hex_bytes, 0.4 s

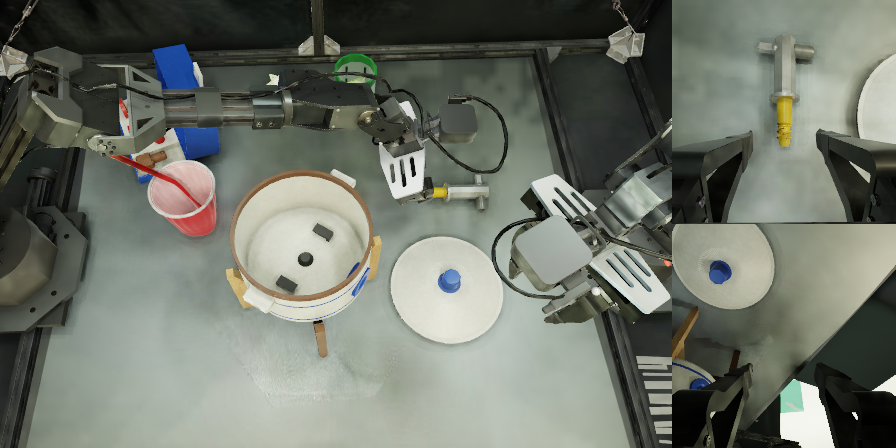R 209 540 184, -33 92 -21, 51 -1 -86, 50. L 133 721 434, 51 86 3, 6 0 -100, 49. Camera 778, 0 90 44, 100 0 0

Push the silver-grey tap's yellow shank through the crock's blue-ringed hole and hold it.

80080080080080080015182A7FC8D07FE8087FF12D
